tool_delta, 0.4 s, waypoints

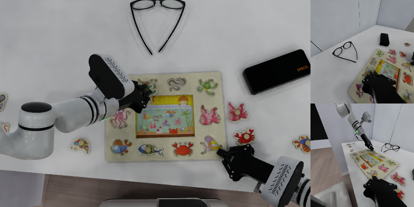R 129 832 69, -71 56 43, 52 0 86, 0. L -56 801 218, 50 77 39, 60 1 -80, 12. Camera 852, -4 97 23, 100 4 0

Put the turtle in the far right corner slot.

R494499499500498500500 L582560564508501490488
